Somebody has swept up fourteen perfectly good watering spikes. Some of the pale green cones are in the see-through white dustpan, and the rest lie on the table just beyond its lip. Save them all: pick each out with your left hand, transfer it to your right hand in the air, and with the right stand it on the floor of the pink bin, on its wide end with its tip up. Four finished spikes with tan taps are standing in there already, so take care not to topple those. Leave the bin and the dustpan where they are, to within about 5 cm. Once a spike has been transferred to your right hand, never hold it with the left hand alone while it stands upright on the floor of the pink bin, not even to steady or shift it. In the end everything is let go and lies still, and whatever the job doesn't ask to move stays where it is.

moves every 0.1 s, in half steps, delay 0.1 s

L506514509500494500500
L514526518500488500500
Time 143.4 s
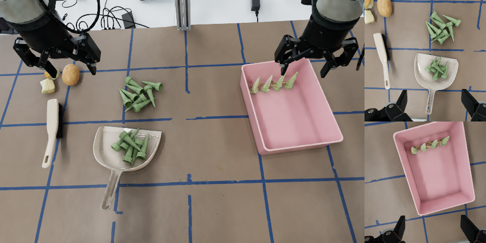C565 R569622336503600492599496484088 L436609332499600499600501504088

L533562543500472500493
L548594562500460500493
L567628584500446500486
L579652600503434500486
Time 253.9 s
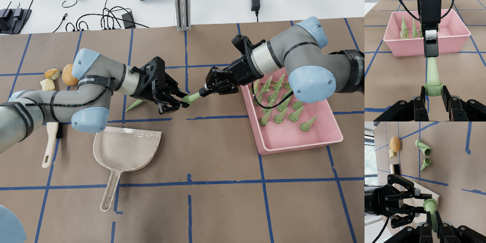C565 R510651344422563492563578501010 L499660343576565502502500400043

R585478494502498481490 L429490514514512515500
R629480485505498466490 L408504528530530530500
R663486478508498453490 L397516540543546543500
R691494470510496440490 L397528547558570549500
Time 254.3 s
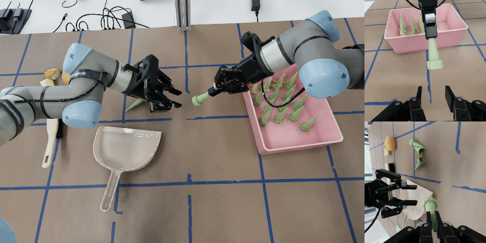C565 R519650343427568492568573502010 L492660344572569501496506400042

R708502464511496433490 L403536552567588554500
R719508460510496427490 L413538549574606551500
R724510459510496424490 L421542545575618550500
R725510458510496424490 L429540544571628546500
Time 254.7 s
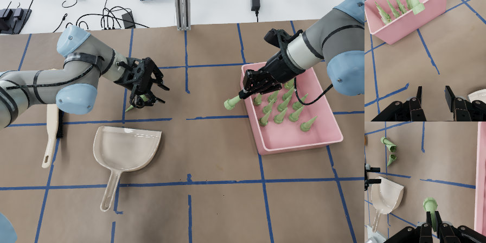C565 R546650339451587495587549506010 L479664351554584501454530416042

R728508457508494423490 L432540544566632545500
R716508460508494426490 L433540542560638543500
R705506462508494430490 L434540540555640544500
R667504469507496445490 L434540540547644543500
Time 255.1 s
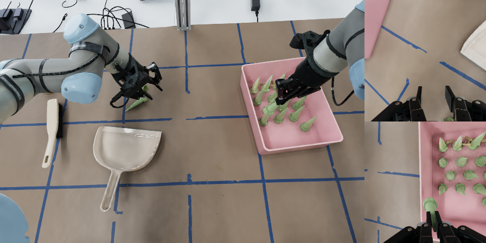C565 R572652334481598498598519510010 L471668356537593501413535465042

R632502475505498456490 L434540540542646544500
R586500483505498471490 L434538540535648544500
R553498490502500481490 L436538542529648542500
R529496495500500490490 L438536538520642540500
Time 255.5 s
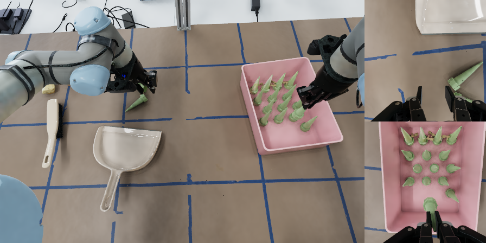C565 R587653331498600500599502511010 L463673361520598500406519527042

R515496496 L442534536514636538500
R508496499 L453528529509610532500
R506496499 L462524524503588525500
R503496500 L475516516502558517500
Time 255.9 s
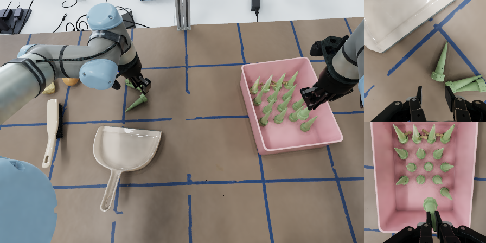C565 R588653331500600499599500511010 L458676365506600500428504569042

L484512511500534510500
L491508506501518506500
L494506501500508503500
L497504500
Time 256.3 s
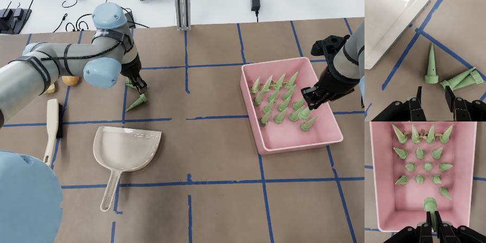C565 R589652331500600499599500511010 L455677366501600500442500581042

L498504499
L498504499
L500504497
L500504497
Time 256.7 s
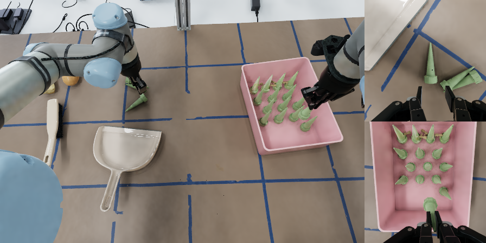C565 R589652331500600499599500511010 L455677367501600501443500582042

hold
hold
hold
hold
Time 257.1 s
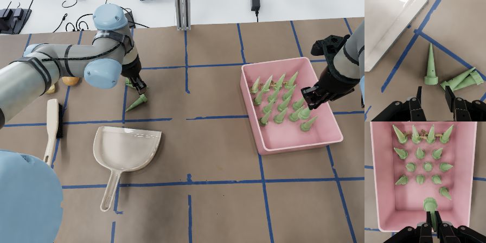C565 R589652331500600499599500511010 L455678366500600500443500582042

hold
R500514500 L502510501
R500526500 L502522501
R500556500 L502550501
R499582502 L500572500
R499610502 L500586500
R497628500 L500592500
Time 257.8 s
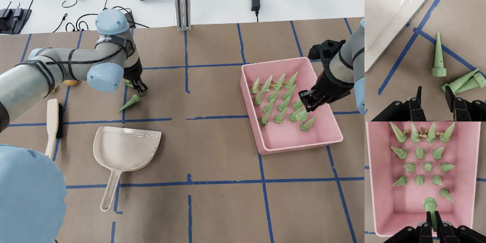C565 R589659331500600499599500511010 L455684366500600500443500582042

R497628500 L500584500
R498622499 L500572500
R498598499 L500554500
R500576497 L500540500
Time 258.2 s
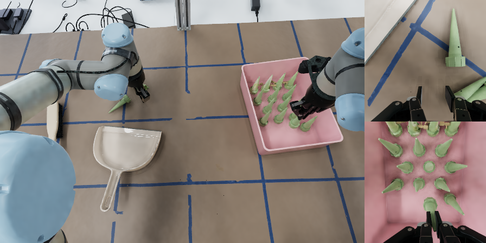C565 R589674331500600499599500511010 L455694366500600500443500582042

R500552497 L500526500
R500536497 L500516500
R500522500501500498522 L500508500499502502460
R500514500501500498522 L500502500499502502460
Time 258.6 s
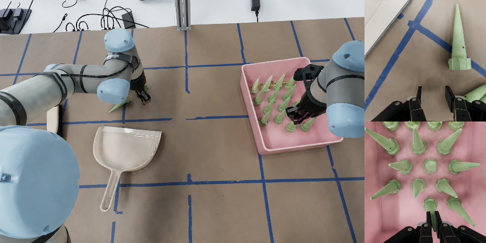C565 R588680331500600500599500511010 L455697366500600500443500582042

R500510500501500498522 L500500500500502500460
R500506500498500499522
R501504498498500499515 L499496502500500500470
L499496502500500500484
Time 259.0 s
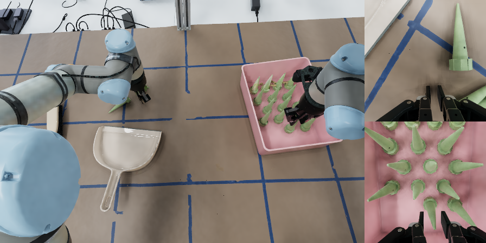C565 R588681331501600500599499511032 L455697366500600500443500582002

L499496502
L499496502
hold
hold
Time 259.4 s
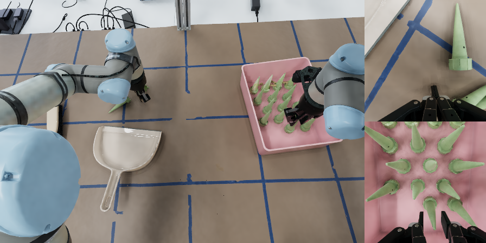C565 R589681331501600499599499511032 L455697366500600500443500582000

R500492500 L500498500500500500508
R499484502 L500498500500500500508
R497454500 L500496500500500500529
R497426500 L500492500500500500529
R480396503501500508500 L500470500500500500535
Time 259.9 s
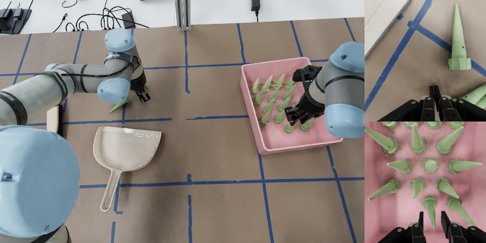C565 R588679331501600499599499511032 L455696366500600500443500582007

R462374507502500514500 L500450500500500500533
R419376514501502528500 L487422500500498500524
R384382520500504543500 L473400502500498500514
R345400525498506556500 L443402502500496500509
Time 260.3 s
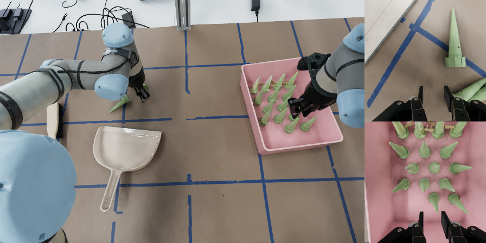C565 R584666332495600499599505511032 L455691366500600500443500582039

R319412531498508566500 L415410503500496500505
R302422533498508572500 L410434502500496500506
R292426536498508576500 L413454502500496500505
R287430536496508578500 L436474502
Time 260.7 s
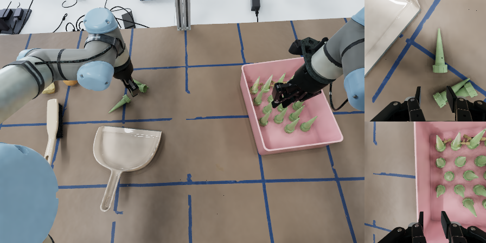C565 R561655336466594499594534508032 L445679367500600500442500581047

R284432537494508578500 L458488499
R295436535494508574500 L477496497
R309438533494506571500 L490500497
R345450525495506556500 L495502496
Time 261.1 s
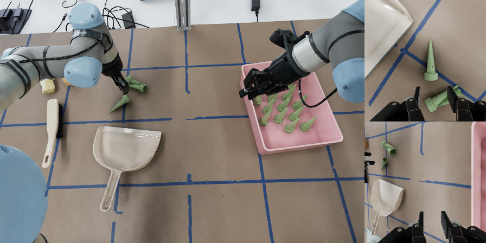C565 R538648340441581499581559504032 L440677367500600500441500581048

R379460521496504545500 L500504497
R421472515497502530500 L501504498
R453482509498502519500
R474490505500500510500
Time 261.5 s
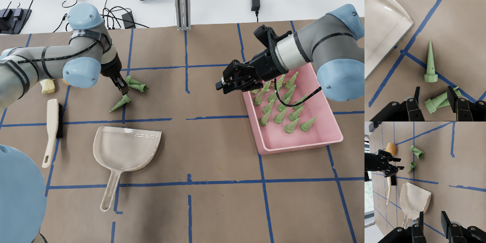C565 R521642343425567498567575501032 L439677367500600500441500581048

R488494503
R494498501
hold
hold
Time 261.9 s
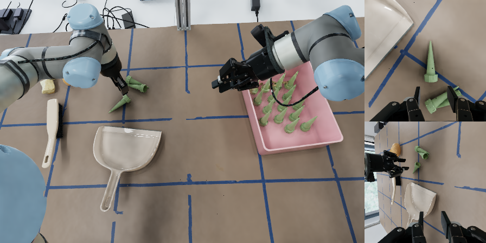C565 R520642343424565498565576501032 L439677367500600500441500581048

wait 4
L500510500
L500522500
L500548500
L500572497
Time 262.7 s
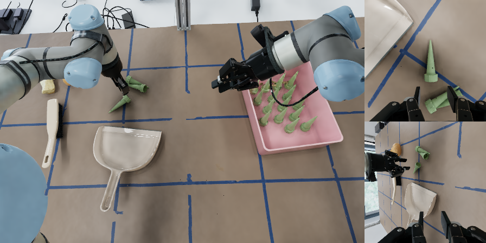C565 R520642343424565498565576502032 L440679367500600500441500581048

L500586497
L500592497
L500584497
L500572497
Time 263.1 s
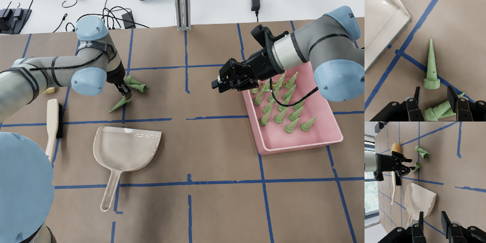C565 R520642343424565498565576502032 L440688367500600500441500581048

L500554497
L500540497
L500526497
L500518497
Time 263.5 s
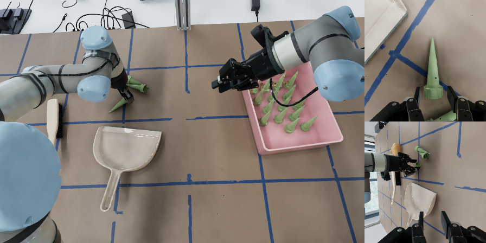C565 R520642343424565498565576501032 L440695367500600500441500581048

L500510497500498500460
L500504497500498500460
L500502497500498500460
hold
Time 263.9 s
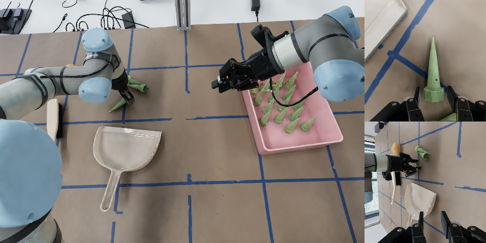C565 R520642343424565498565576501032 L440696367500600500440500580037

L500500497500500500463
L500500497500500500469
L500500497500500500469
L500492497498500499469
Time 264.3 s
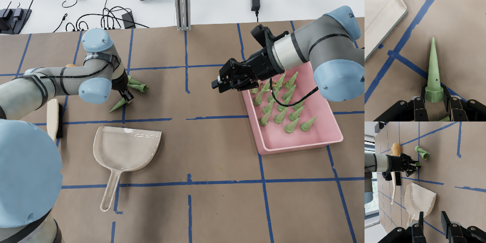C565 R520642343424565498565576501032 L440696367500600500440500580031

L500484497
L502454497498498499490
L503424500500494497490
L519400495499474492490
L537388488499456484490
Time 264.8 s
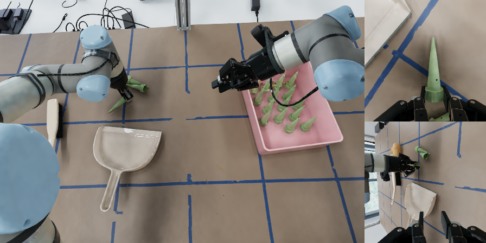C565 R520642343424565498565576501032 L440692366501600499439501580031

L564398476495422474490
L588412467492396464490
L607430458484374458490
L619442452475362453490
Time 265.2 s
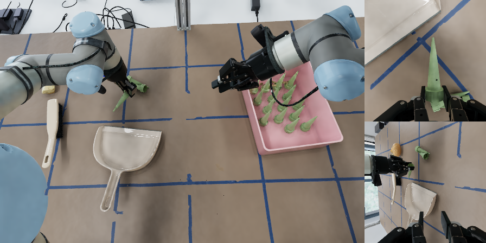C565 R520642343424565498565576501032 L449679364513599500417511554031

L626450450465356451490
L630452448457354447490
L633454448449356449490
L633454448442358448490
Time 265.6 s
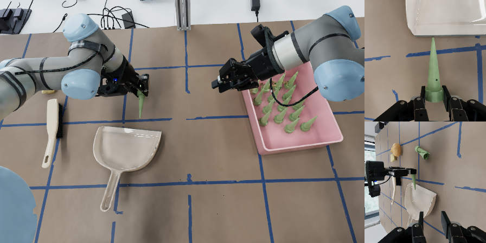C565 R520642343424565498565576501032 L462674358531595500405531503031

L633454448432362448490
L631454446426364446490
L631454446417370447490
L631454446410374447490
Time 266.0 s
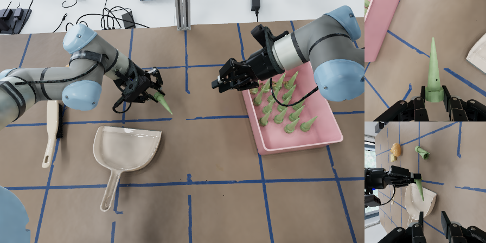C565 R520642343424565498565576501032 L480668351554584501436542435031

L626454450407384450490
L619456452406394451490
L597464461420416460490
L577470468434436468490
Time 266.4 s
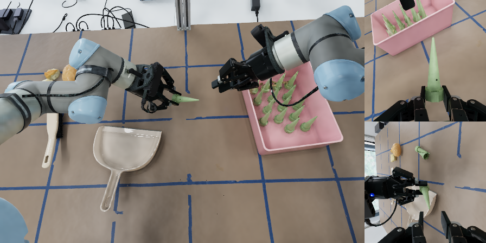C565 R520642343424565498565576501032 L493664346569573501478522405031

L550480477457460477490
L531488486472476487490
L516496492486488492490
L508498496492494497490
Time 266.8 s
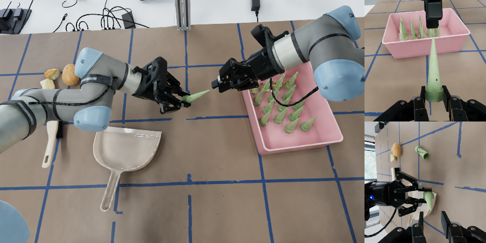C565 R520642343424565498565576501032 L501661343576565501501502400031

L502500497
hold
hold
hold
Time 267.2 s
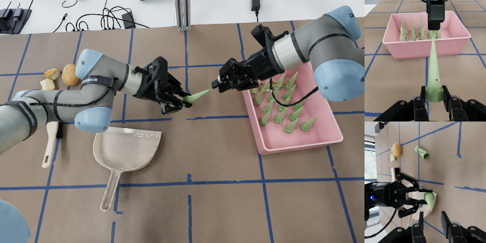C565 R520642343424565498565576501032 L501661343577564501502500400031

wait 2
R492506501
R483514502
R466530502
R452544501
R443550499498500499500
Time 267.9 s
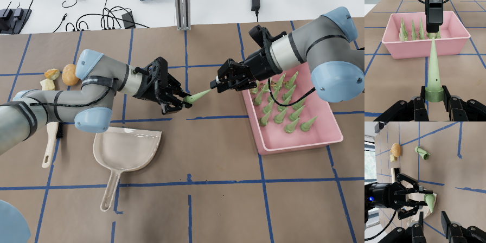C565 R518644343424565499565576502032 L501661343577564501502500400031

R440554500
R450544500
R461536498
R474522498498500499468
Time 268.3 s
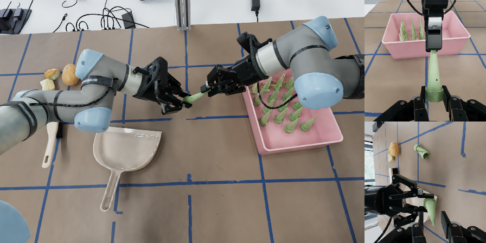C565 R512649344424565499565576501032 L501661343577564501502500400031

R486514499498500499468
R493508500498500499468
R497504498
R498502499500500500480
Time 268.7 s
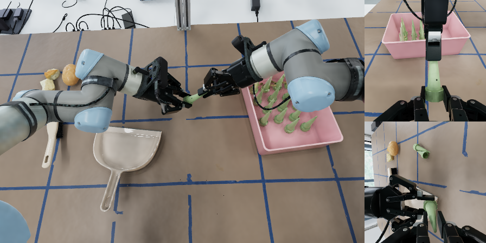C565 R509651343425566498566575501015 L501661343577564501502500400031

R500500500500500500490
R500500500500500500490 L502500501500500500517
R500500500500500500490 L500500500500500500517
R508494499 L490494500500500500517
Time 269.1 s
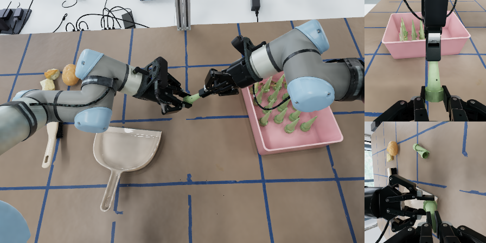C565 R509651343425566498566575501010 L501661343577564501502500400031

R518488499 L479490501500500500517
R553484493501498488490 L450488513502502507516
R584478488503498480490 L425488526502504514500
R629484480505496461490 L395502556504512531500
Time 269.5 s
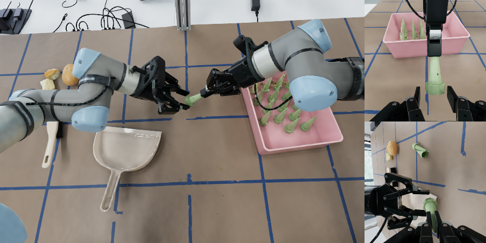C565 R512650343426567498567574501010 L499660343576565501502500400048

R661490469505496444490 L371514580505516546500
R690500461506494429490 L353532607505524559500
R708506454508492420490 L343546624504528571500
R719510450507492415490 L338556638500532576500
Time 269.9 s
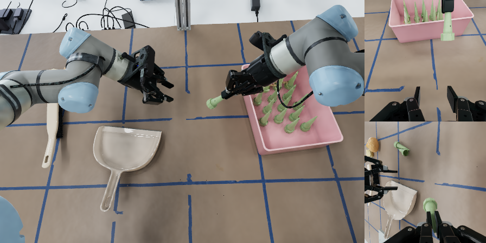C565 R532650339445583498583555504010 L482662354561579498494502400048

R723512448507492412490 L334560643501534578500
R714512449504492415490 L333562647497536580500
R702510452503492420490 L333562647495538579500
R665508462502494434490 L344560640492538577500
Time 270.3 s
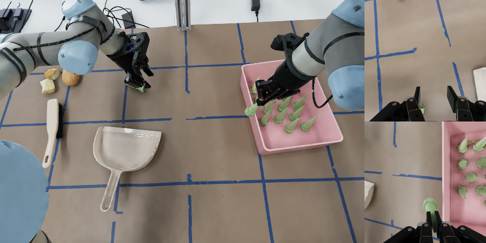C565 R558652333478597499597522509010 L462669372531595492480498402048

R631504469502494448490 L351556633491536571500
R587502481503496467490 L381546608491530558500
R554500488502498481490 L405536586491524546500
R529500495501498488490 L438524556493516530500
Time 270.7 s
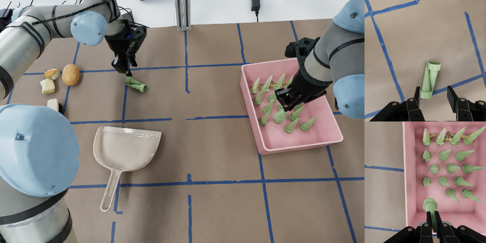C565 R573652330498600500599502511010 L445676387502599486469488406048

R515498496 L463516532495510519500
R507498498 L481510515497506510500
R504498498 L492506507
L499506502
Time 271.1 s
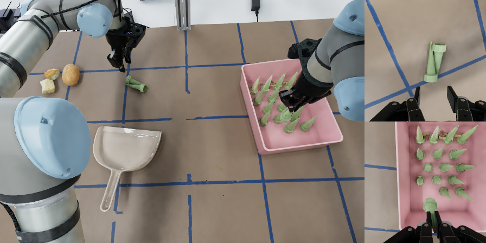C565 R575652329500600500599500511010 L441677391494599485466483407048

L500504500
L501504498
hold
hold
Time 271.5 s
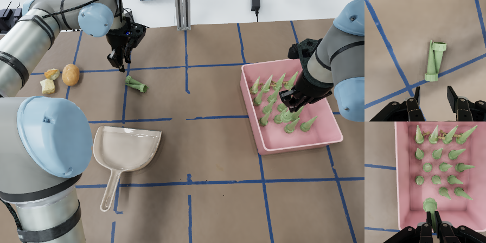C565 R575652329501600500599499512010 L441678391493599484466483408048

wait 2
R499512502 L500510497
R499524502 L499522494
R498556503 L498546493
R498584503 L496566489
R498610503500500503490 L494578488
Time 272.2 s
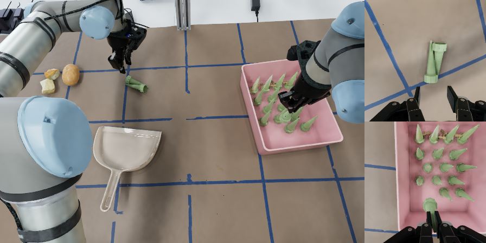C565 R575655330500600500599500512010 L441680391493599484466483408048

R499630502 L494584485
R499628502 L494576488
R502622501 L493566490
R503598500 L493550492
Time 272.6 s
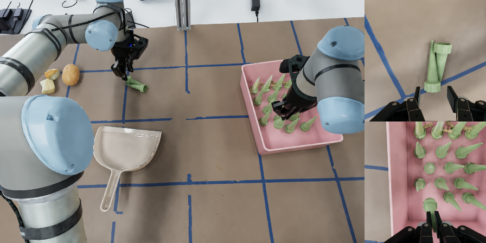C565 R574671330499600500599501512010 L440690389493599484466483408048

R501578498 L495538494
R501554498 L495524496
R501538498 L497516498
R501524498500502500522 L497508500498500499460
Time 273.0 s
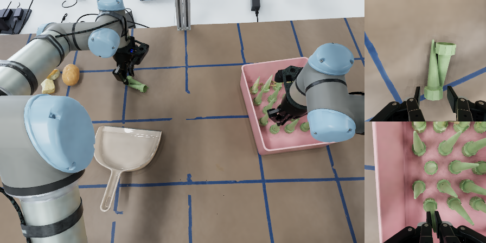C565 R574679330499600500599501512010 L440695388493599484466483408048

R503514500500502500522 L497504500498500499460
R503508500500502500522 L497500500500500500460
R502506501500500500522
R502504501498500499516 L498498503501500498464
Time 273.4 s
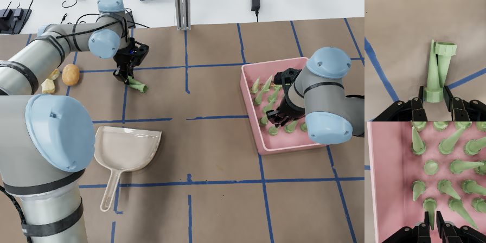C565 R574681330499600501599501511031 L440695388494598484465482408030

L499498502501500498470
L499498502501500498470
L497498500500498500470
R500492500 L499490502
